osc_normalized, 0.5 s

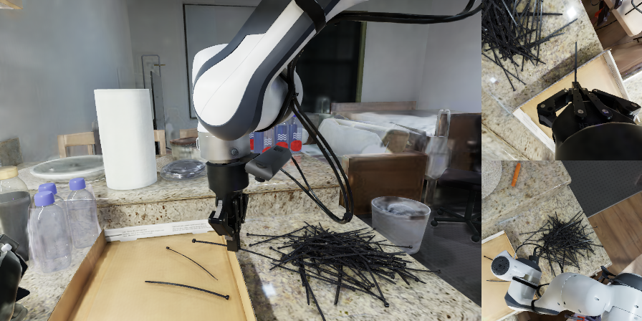R 445 214 113, -4 -4 -100, -67 74 0, 3. Camera 1 412 399, 87 -42 -25, -44 -90 -1

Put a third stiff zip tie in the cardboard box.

[0.025, 0.435, -0.120, -0.014, 0.020, 0.003, 0.99]
